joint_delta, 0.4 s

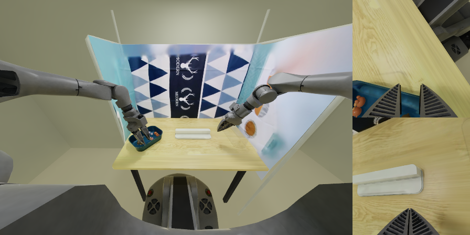R joints 20 -64 -116 -76 136 -60 -12, 334 -285 134, 27 38 -88, -4 -91 -41, 0. L joints -29 60 131 -97 -20 -6 -61, 250 226 111, 1 -25 -97, -85 51 -14, 34. Base. Camera -238 25 578, 86 0 -51, 0 -100 0

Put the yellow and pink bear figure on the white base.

L500500500500500500500501 B520502500
